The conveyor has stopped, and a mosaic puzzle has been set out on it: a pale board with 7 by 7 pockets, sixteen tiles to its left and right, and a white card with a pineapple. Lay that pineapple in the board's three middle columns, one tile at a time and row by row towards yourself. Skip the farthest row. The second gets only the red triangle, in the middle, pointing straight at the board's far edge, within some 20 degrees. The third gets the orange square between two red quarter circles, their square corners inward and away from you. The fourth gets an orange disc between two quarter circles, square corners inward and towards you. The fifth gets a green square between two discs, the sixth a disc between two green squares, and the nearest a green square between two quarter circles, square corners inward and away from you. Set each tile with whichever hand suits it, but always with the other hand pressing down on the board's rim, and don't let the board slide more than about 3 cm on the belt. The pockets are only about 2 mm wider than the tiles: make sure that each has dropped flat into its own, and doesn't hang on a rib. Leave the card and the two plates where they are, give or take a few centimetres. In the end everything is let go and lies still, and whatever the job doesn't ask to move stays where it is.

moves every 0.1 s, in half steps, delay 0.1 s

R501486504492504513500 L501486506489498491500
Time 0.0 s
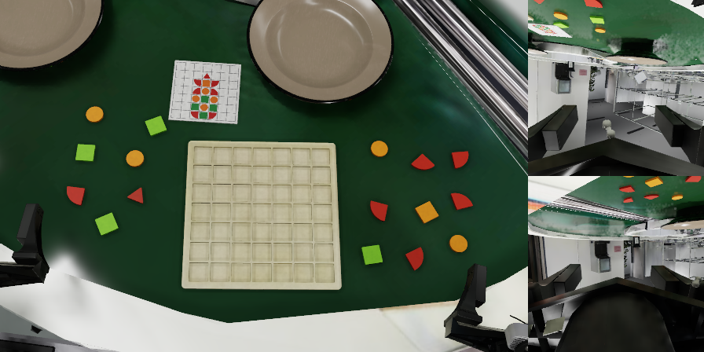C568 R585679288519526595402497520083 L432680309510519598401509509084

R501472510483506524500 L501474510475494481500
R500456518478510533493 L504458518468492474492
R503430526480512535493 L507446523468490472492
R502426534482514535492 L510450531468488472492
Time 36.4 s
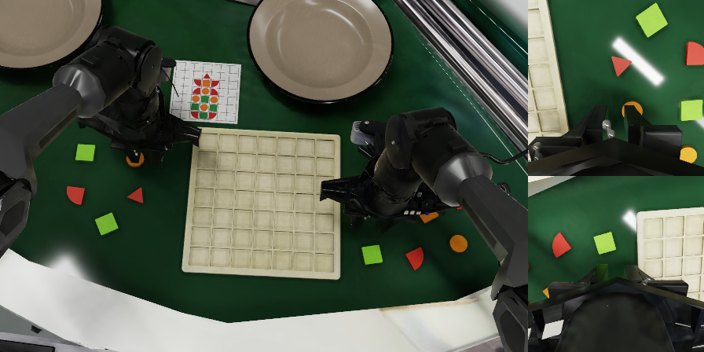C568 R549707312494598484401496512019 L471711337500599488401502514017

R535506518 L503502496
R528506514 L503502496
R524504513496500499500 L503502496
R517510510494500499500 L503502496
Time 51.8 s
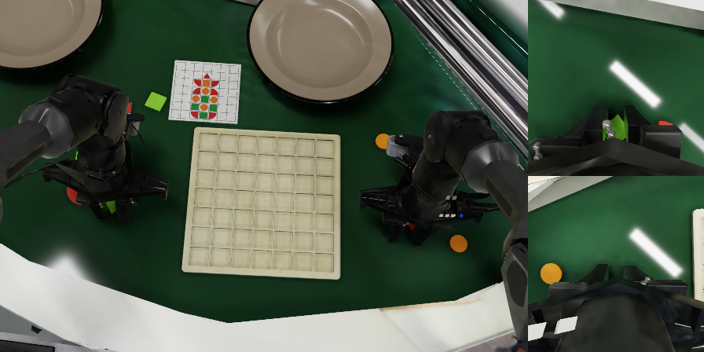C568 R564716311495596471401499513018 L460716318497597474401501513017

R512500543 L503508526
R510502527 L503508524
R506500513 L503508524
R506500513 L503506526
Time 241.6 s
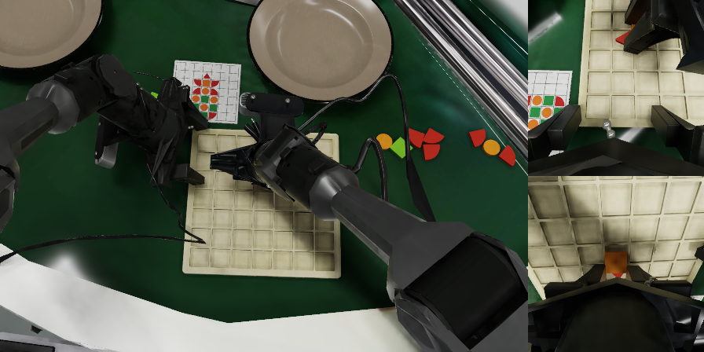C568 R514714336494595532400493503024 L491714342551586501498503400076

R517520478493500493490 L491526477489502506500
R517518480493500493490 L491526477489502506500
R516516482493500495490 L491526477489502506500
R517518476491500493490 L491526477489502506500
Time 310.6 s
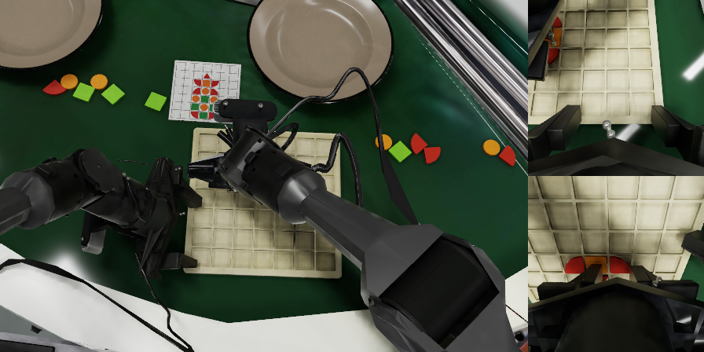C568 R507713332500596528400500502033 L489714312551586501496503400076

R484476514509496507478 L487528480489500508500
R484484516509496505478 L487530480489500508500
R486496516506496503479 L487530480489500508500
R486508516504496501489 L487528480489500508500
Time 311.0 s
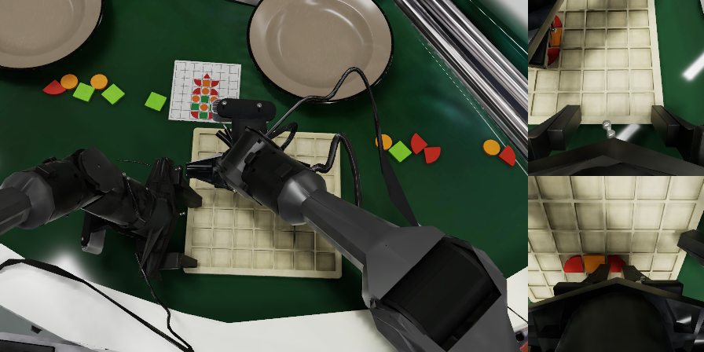C568 R507713332500596528400499502007 L489714312551586501496503400076

R492512515504498499500 L487528480489500508500
R495516511502498500500 L487528480489500508500
R510518511502500500500 L487528480489500508500
R522518511500502498500 L487528480489500508500
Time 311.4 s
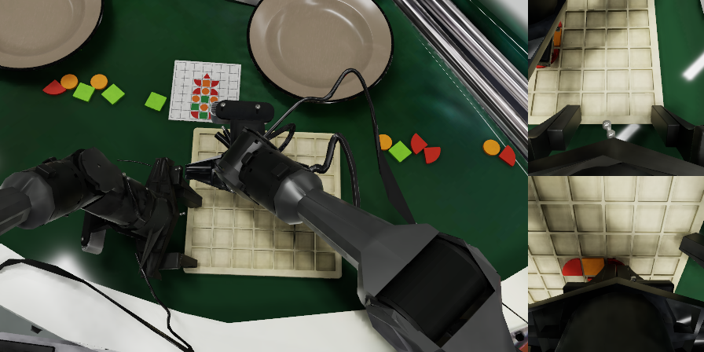C568 R507714332501596527400500502000 L489714312551586501496503400076

R524516513 L487530480489500508500
R528514514502504498500 L487528480489500508500
R528516512 L487528480489500508500
R528520510499504496500 L487528480489500508500
R511520494499498496500 L487530480489500508500
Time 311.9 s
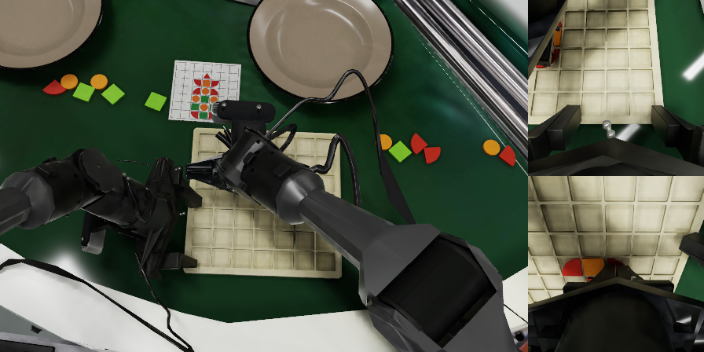C568 R507714332500596527400499502000 L489714312551586501496503400076

R497520480499492494500 L487528480489500508500
R497518476499492494500 L487528480489500508500
R501516474497492494500 L487530480489500508500
R501518476497494494500 L487528480489500508500
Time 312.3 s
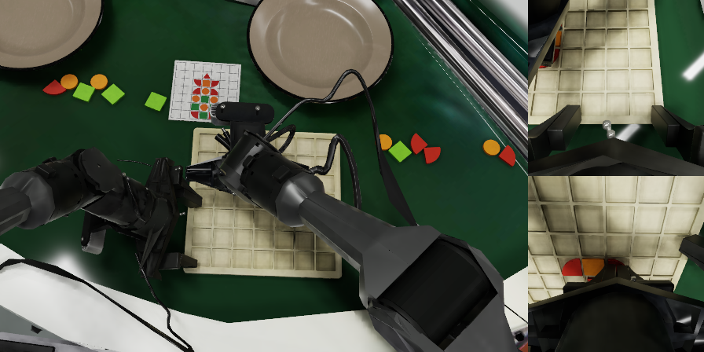C568 R507714331500596528400500501000 L489714312551586501496503400076

R501522480496496497500 L487528480489500508500
R502518482496496497500 L487528480489500508500
R500514484 L487528480489500508500
R501494490500498500500 L487528480489500508500
R501476494504498503500 L487530480489500508500
R501464494507498505500 L487530480489500508500
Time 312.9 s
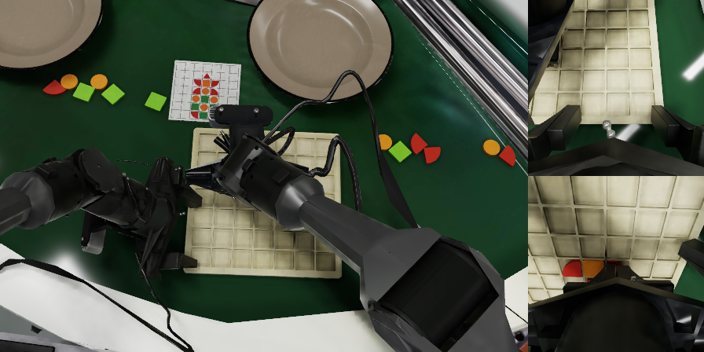C568 R507714330500596528400500499000 L489714312551586501496503400076

R498450500509498509500 L487528480489500508500
R491442511513498510500 L487528480489500508500
R490442515514498512500 L487528480489500508500
R492456515511498509500 L487528480489500508500
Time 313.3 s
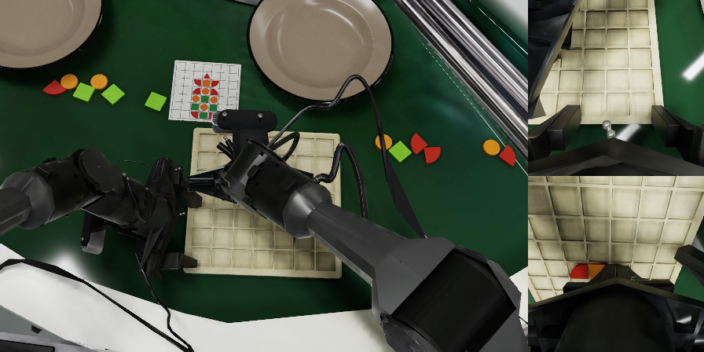C568 R508711327499596528400500499000 L489714312551586501496503400076

R494468515509498507500 L487530480489500508500
R494474515509498505500 L487528480489500508500
R494476515509498505500 L487528480489500508500
R492474517509498505500 L487528480489500508500
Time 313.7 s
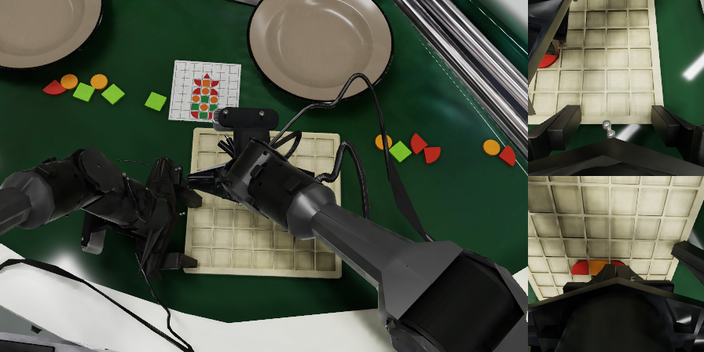C568 R508709327499596528400499500000 L489714312551586501496503400076

R492474517509498507500 L487530480489500508500
R492474517509498507500 L487528480489500508500
R492474517511498507500 L487528480489500508500
R492474517511498507500 L487528480489500508500
R490474517511498507500 L487528480489500508500
R490474519511498507500 L487528480489500508500
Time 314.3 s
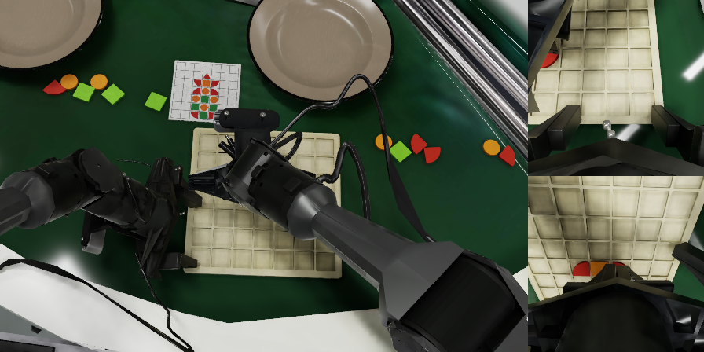C568 R508709327499596528400499500000 L489714312551586501496503400076

R490474519511498507500 L487530480489500508500
R490474519511498507500 L487528480489500508500
R490474519511498507500 L487528480489500508500
R490474519511498507500 L487528480489500508500
R490478517509498505500 L487530480489500508500
R492484515507498505500 L487528480489500508500
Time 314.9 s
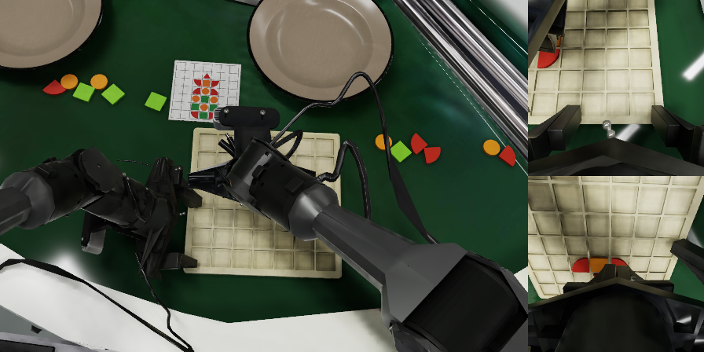C568 R507708327498595530400498499000 L489714312551586501496503400076

R495490511 L487528480489500508500
R495490511 L487530480489500508500
R495492509 L487528480489500508500
R497492508 L487528480489500508500
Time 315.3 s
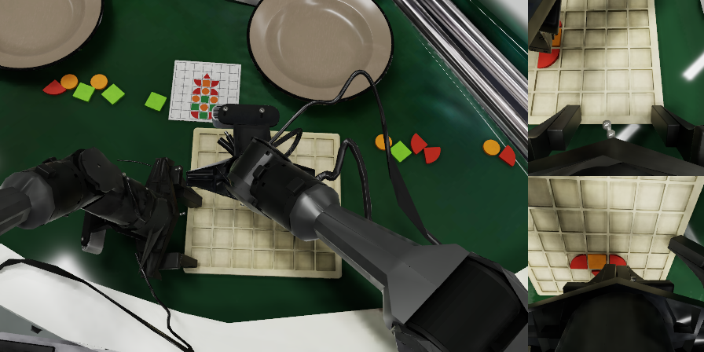C568 R507707328497595531400497499000 L489714312551586501496503400076

R497492508 L487528480489500508500
R497494508 L487528480489500508500
R497494508 L487530480489500508500
R497492508 L487530480489500508500
R497492508 L487528480489500508500
R497492508 L487528480489500508500
R497492508 L487530480489500508500
R497494508 L487528480489500508500
R497494508 L487528480489500508500
R497494506 L487528480489500508500
R499494506 L487528480489500508500
R497494506 L487530480489500508500
R497496506 L487530480489500508500
R497496504 L487528480489500508500
R497496504 L487528480489500508500
R497496504 L487528480489500508500
R497496504 L487528480489500508500
R497496504 L487530480489500508500
R499496504 L487528480489500508500
R499496504 L487528480489500508500
R499496504 L487528480489500508500
R498498502 L487528480489500508500
L487528480489500508500
L487530480489500508500
R529494508499494494514 L492518487493500505500
R558490512496488488507 L497508494496500503500
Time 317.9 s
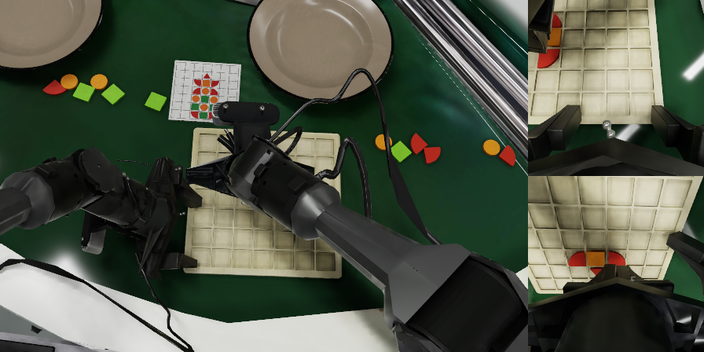C568 R507706329496595532400496498002 L489714312551586501496503400076

R578490514494484485500 L500502500500500500500
R590496508489484481500 L500492498502500500500
R593502504485484482500 L497482496506500497500
R589502500486484484505 L497476496507500495500
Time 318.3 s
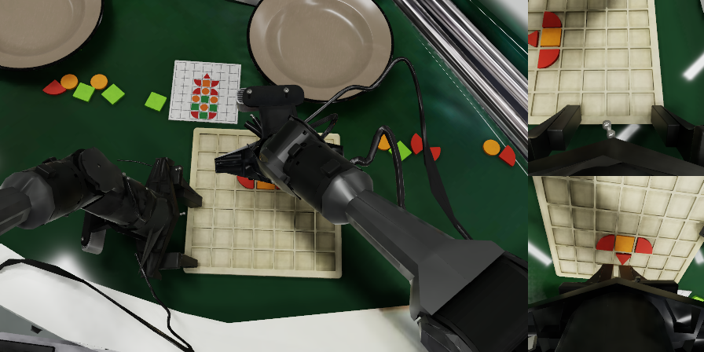C568 R518703333499595531400502490006 L489714311552586501497503400076

R589502500486484484508 L500470498509502495500
R589504500486484486507 L500470500509502495500
R587504499484484486500 L500470500509500495500
R587506499484484488505 L499470526505500495500
